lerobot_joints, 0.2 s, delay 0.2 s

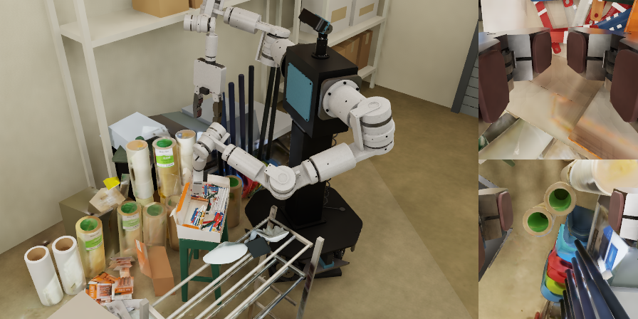R joints 14 50 10 -105 101 103 33, 377 -329 717, 10 0 -99, 52 -85 5, 101. L joints 18 94 146 58 100 83 145, 504 -116 499, -8 -58 -81, 33 75 -57, 24. Camera 882 1464 1756, -29 -77 -56, -94 35 0
{"right_j1.pos": 14.2, "right_j2.pos": 49.7, "right_j3.pos": 10.0, "right_j4.pos": -105.3, "right_j5.pos": 100.7, "right_j6.pos": 102.9, "right_j7.pos": 32.8, "right_grip.pos": 100, "left_j1.pos": 17.6, "left_j2.pos": 94.0, "left_j3.pos": 145.9, "left_j4.pos": 58.2, "left_j5.pos": 100.3, "left_j6.pos": 82.9, "left_j7.pos": 144.8, "left_grip.pos": 24}

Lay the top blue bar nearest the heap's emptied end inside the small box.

{"right_j1.pos": 14.2, "right_j2.pos": 49.7, "right_j3.pos": 10.0, "right_j4.pos": -105.3, "right_j5.pos": 100.7, "right_j6.pos": 102.9, "right_j7.pos": 32.8, "right_grip.pos": 100, "left_j1.pos": 17.6, "left_j2.pos": 92.2, "left_j3.pos": 145.1, "left_j4.pos": 60.7, "left_j5.pos": 100.1, "left_j6.pos": 84.2, "left_j7.pos": 143.8, "left_grip.pos": 23}
